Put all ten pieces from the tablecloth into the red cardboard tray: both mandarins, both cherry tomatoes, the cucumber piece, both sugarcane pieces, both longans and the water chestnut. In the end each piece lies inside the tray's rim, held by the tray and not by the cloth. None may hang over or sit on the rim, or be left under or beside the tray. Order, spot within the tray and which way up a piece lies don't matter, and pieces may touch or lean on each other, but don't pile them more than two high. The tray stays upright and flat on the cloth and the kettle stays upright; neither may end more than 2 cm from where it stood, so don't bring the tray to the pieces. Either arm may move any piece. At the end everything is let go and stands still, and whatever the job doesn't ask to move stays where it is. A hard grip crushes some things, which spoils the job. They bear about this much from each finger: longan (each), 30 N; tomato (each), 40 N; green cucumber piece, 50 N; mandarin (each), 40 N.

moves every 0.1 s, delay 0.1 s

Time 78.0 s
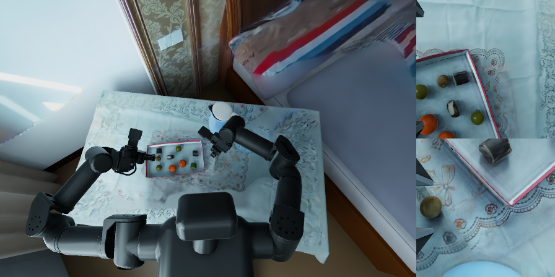C570 R513798337491599506559500580052e576713298 L422764324510592538597499476107e373698241

R503508502
R502507502
R499507500
R499506500
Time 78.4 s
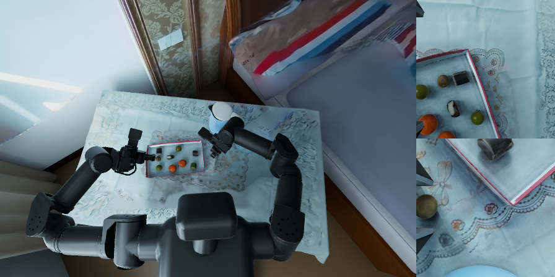C570 R514801338492599506559500580052e575711300 L422764324510592538597499476107e373698241

R499506499499500500493e497495504
R500505499500500500493e498494504
R502502501501500499486
R501500501500500499486
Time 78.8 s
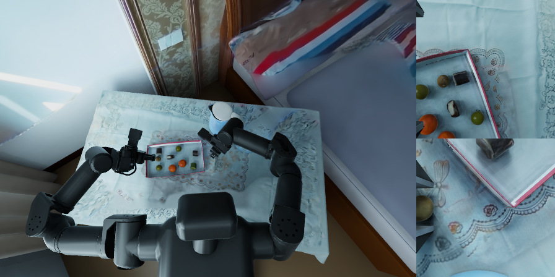C570 R513803337491599506559500580045e574710300 L422764324510592538597499476107e373698241

R500500501500500500486
R500500500500500500486
R500500499500500500486
R500500500500500500486
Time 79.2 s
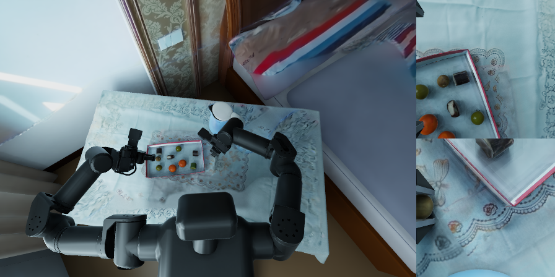C570 R513803337492599506559500580030e574710300 L422764324510592538597499476107e373698241

R500500500500500500493
R482484501501498502493
R464467502503496504493
R451458505508493510490
